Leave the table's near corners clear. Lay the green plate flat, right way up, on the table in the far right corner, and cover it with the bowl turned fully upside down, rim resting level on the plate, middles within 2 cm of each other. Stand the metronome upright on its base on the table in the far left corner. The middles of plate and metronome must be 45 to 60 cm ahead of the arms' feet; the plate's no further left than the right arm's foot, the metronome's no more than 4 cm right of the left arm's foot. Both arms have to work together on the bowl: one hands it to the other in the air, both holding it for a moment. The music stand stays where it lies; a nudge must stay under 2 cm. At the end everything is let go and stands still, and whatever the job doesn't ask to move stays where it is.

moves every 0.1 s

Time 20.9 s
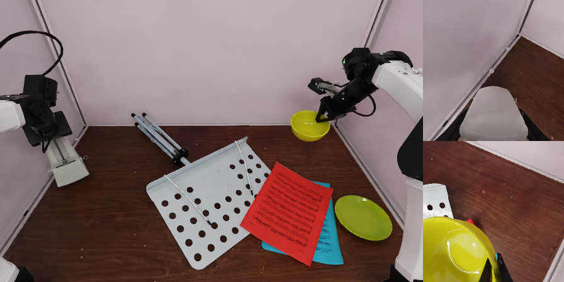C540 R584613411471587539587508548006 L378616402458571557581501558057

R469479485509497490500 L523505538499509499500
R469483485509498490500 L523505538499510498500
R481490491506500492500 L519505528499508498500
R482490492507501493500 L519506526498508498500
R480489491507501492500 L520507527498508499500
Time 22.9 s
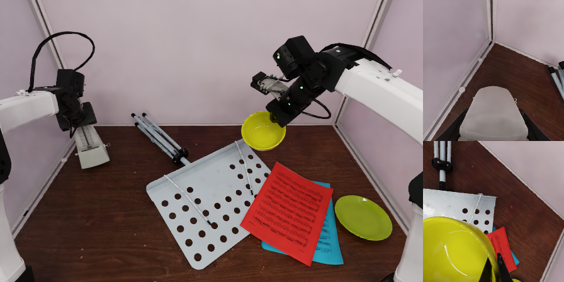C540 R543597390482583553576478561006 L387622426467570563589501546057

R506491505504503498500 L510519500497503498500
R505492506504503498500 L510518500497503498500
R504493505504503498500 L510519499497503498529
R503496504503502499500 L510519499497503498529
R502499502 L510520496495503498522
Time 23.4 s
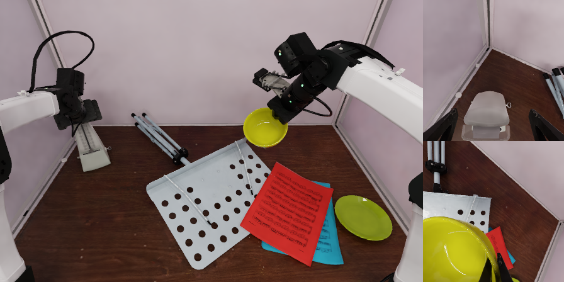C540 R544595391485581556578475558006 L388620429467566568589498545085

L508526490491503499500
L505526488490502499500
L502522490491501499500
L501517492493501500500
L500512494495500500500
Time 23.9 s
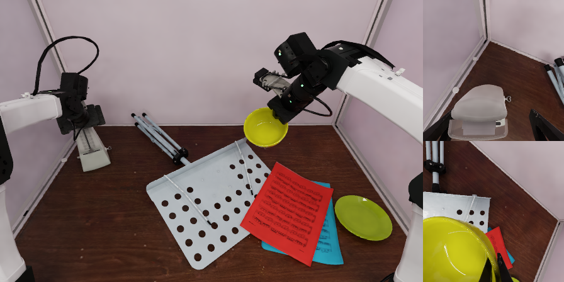C540 R544595391485581556578474557006 L390625427470570564590499543086

L500507496497500500500
L499502498
hold
L503489494
R500502499 L506478488
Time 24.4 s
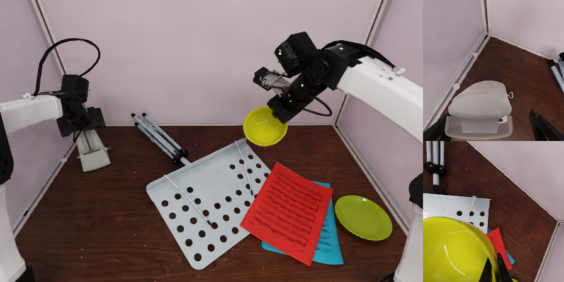C540 R544595392485581557578474557006 L390627425470573562590501543086

R500502499 L510466481
R499502499 L513452475
L512439473505499500500
L507445479506498500500
L511451480507502502500
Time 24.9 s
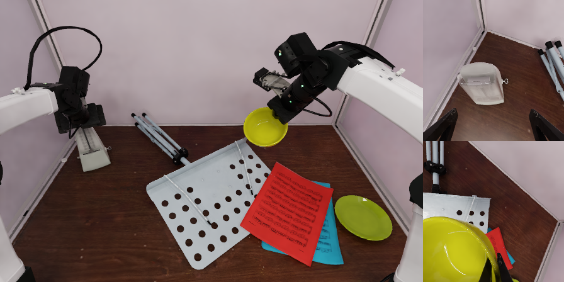C540 R544595391485581557578474557006 L396618417473574561592503539086

L519458480507506504500
L524462479507508505500
L530466477507513508500
L531470478508516509500
L524476483507513509500
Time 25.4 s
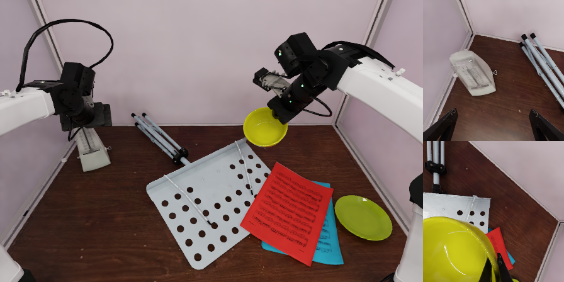C540 R544595391485581557578474557006 L408612408479572566597506523086

L526474487509515509500
L529471489511516508500
L524473490510514507500
L528470488511515507500
L531468488512517507500
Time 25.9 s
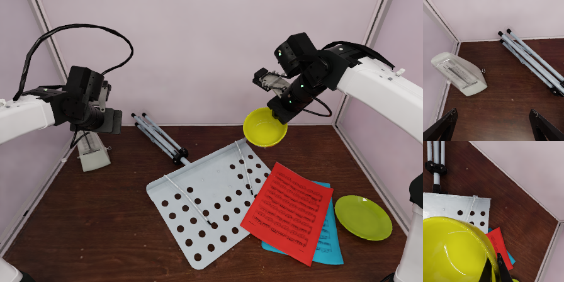C540 R544595391485581557578474557006 L419609403487568572599514504086

L527473489510515507500
L530472488510516507500
L531472488511516507500
L527475489510514506500
L530474487510516506500
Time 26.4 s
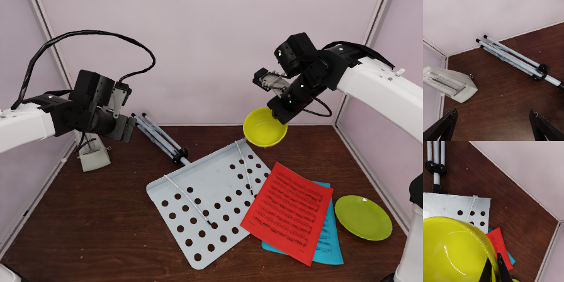C540 R544595391485581557578474557006 L433605396500564577595524480086

L531472488510517506500
L527474489510514505500
L531475487509516505500
L533476486509517505500
L529477489509515504500
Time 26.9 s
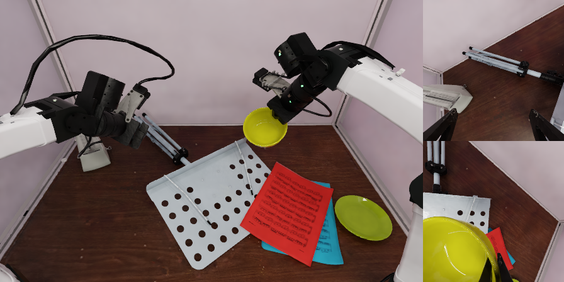C540 R544595391485581557578474557006 L446602390511562578586533461086

L533476488509517504500
L536476487509518504500
L532476489509516503500
L537475489509517503500
L539474490509518502500
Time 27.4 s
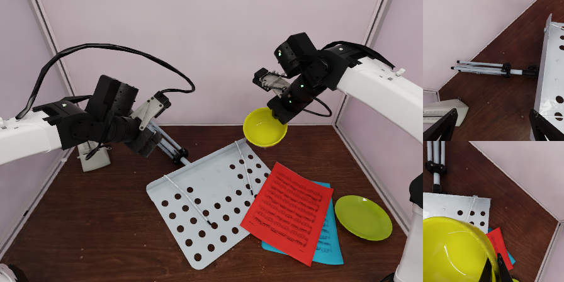C540 R544595391485581557578474557006 L458602384523561576572542445086

L536474492509516501500
L541473493509517501494
L544475494509518502494
L541476496509517502494
L544477494508518502491
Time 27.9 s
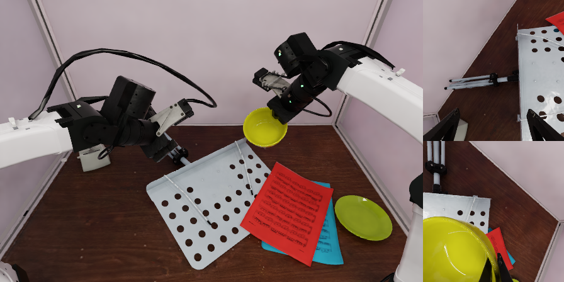C540 R544595391485581557578474557006 L472600379535560572554549432078

L545477494508518502494
L542476495508517501500
L544479493508518502492
L544481492507518502494
L542480493507517502494
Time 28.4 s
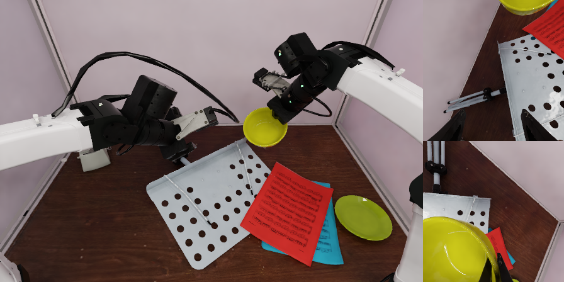C540 R544595391485581557578474557006 L488599375545560566535556425066

L545481491506518502492
L545483490506519503494
L541484491505517503495
L543485490505518504492
L543486489505519504494
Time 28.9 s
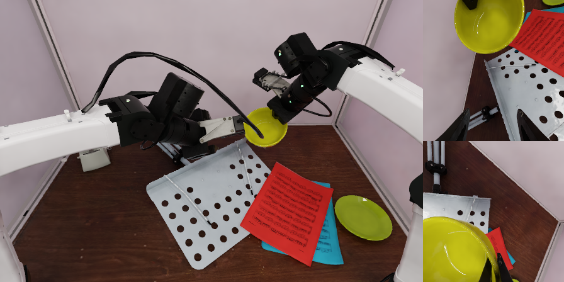C540 R544595391485581557578474557006 L504599372554562557514561422054

L540485489505518503495
L537487489504517503492
L531488490504515503494
L527486491504513502500
L523487492503511501500
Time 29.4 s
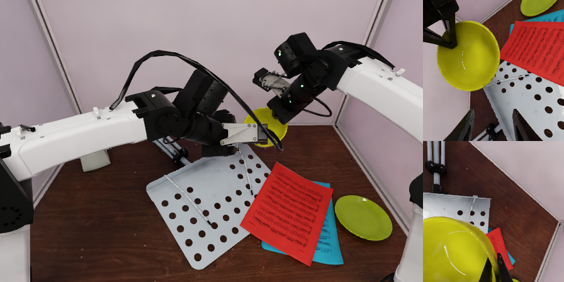C540 R544595391485581557578474557006 L517599369560564549495564423046

L519487493502509500500
L514486495502507499500
L511487495502506499496
L511487495502505499500
L512486496502505498500
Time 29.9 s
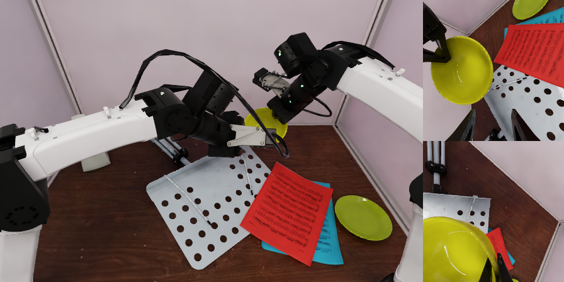C540 R544595391485581557578474557006 L521599367560566545487564424043

L513486496502505498500
L513487496502505498500
L511486497501504497500
L508486497501504497500
L505486497501503497500
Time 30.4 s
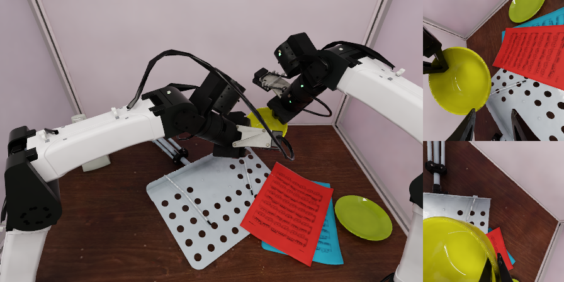C540 R544595391485581557578474557006 L524599366561566543482564425043

L504486498501502496500
L504485499501501496500
L504485499501501496500
L504486500501501496500
L503491500501500497500
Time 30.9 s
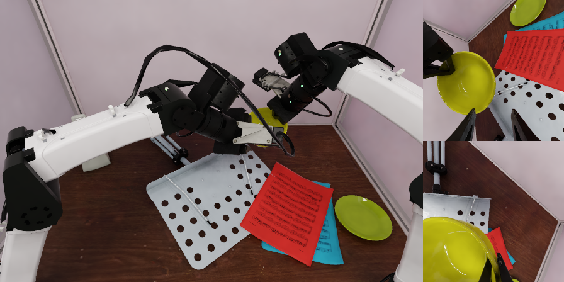C540 R544595391485581557578474557006 L525596366563565542483565426043

L501497500
hold
hold
L507504504501500498500
L514510507503500496500
L521516511504501496500
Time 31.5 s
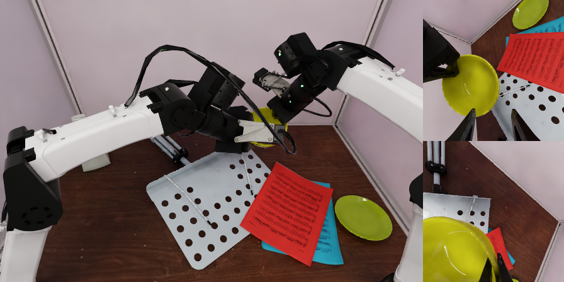C540 R544595391485581557578474557006 L526595366565563543484566427043

L523524512503501497500
L522526512503501498500
L515519509
L512513508
L510510507
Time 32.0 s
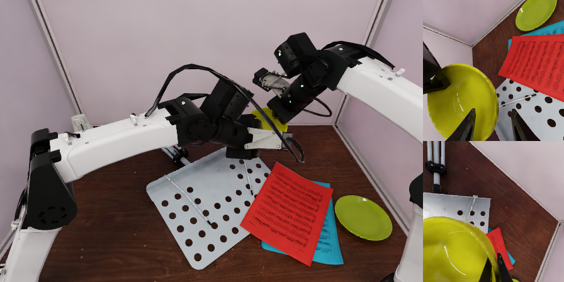C540 R544595391485581557578474557006 L533602370567560544486569429043

L510510507
L509508507
L509503507
L508499507
L508500507
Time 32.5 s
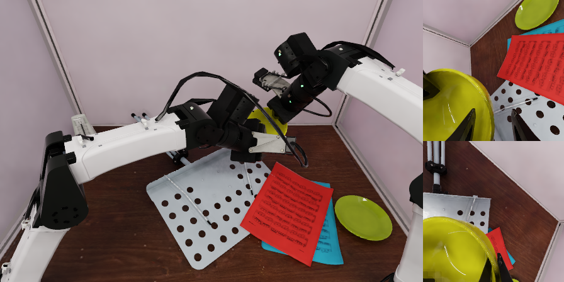C540 R544595391485581557578474557006 L536606372567560544485569429043

L507501506
L505502505
L503500504
L502498503501500499494
L501497503501500499494
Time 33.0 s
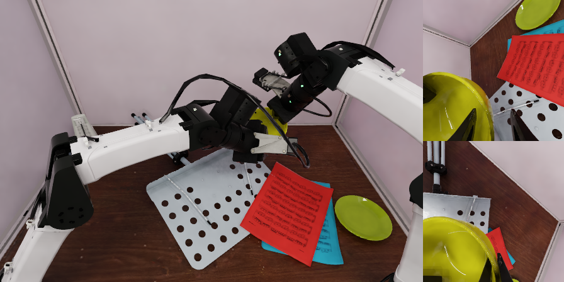C540 R544595391485581557578474557006 L537607372567560544485569429039

L501497503501500499488
L501497503501500499488
L501499503501500499488
L500500502500500500488
L500501502500500500488
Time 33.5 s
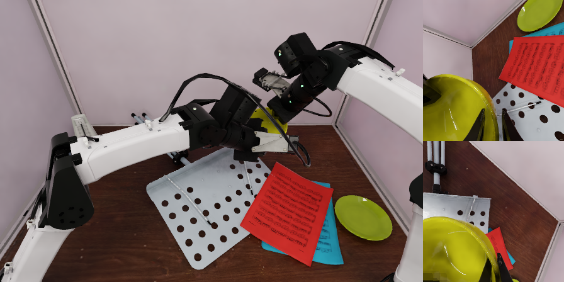C540 R544595391485581557578474557006 L537606372568559544486569429018

L499502501500500500489
L499502500500500500491
L499501500500500500493
L499501500500499500495
L499500500500500500495
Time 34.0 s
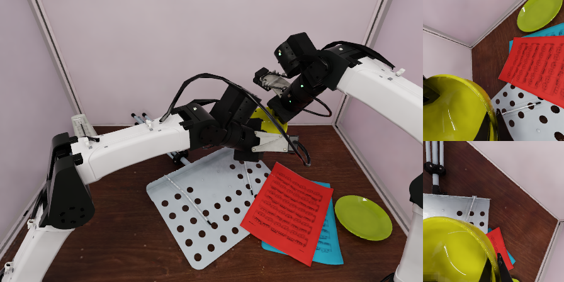C540 R544595392485581557579474556006 L537606373568559544487569429007

L499501500501500500495
L499501500501500501504
hold
R498501498 L497501499
R498501498 L498501499
R498501498 L498501499
R498501498 L498501499
R498501498 L498501498
R498501498 L498501498
R498501498 L498501498
R498501498 L498501498
R499501498 L498500498
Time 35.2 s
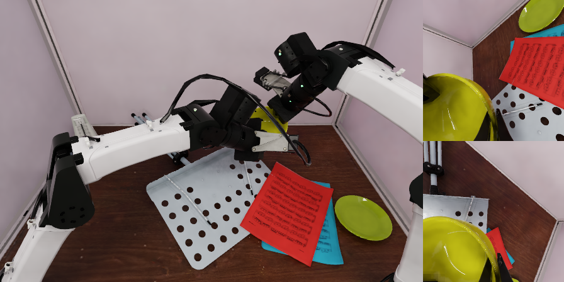C540 R545595392486580558579474556006 L538606373568558545487569429007

R499501498 L499501498
hold
hold
hold
hold
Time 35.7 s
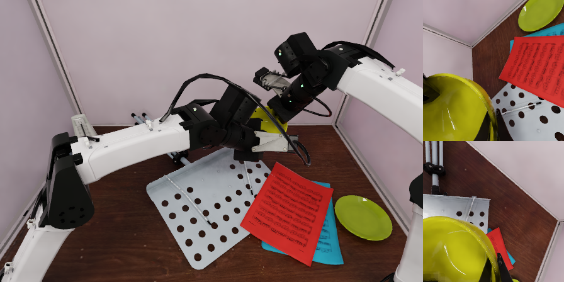C540 R544595392485581557579474556006 L537606373568559545487569429007

R500501499500499499540
R500501499500499499540
R502499502501502500529 L502498501
R505497506503506500500 L504494502499498495500
R506497507503507500500 L505493503499498494500
